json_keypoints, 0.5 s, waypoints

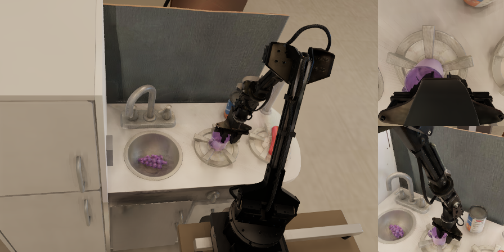R 298 -55 53, 1 6 -100, -7 -100 -6, 19. Camera -200 249 763, 59 -22 -78, -13 -98 17
{"arm": {"points": [296.4, -62.4, 173.0, 299.4, -35.5, 54.4, 296.7, -74.6, 52.0]}}

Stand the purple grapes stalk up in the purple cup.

{"arm": {"points": [293.3, -58.4, 189.9, 297.3, -30.5, 71.3, 295.1, -72.5, 68.9]}}
